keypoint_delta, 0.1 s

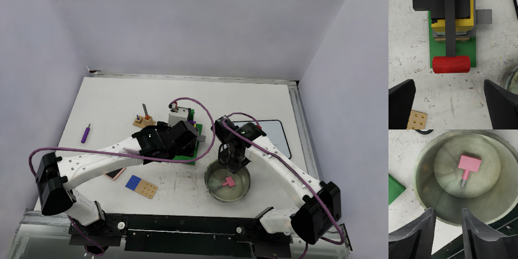R 135 782 346, 17 96 24, 59 10 -80, 28. L -53 743 414, 13 68 72, 98 2 -20, 81. Camera 935, 1 84 54, 100 -1 0

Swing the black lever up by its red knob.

R489534495511507482509499470 L499499501496499500505500498
